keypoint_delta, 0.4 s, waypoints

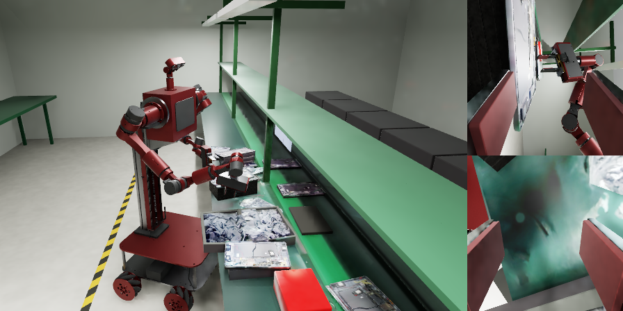R -18 800 1603, -12 88 46, 95 23 -19, 48. L -126 784 1999, 49 0 -87, -5 -100 -2, 41. Camera 911, 0 34 94, 100 0 0

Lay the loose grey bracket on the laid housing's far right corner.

R540506512513539411528512444 L500500500500496500501505500
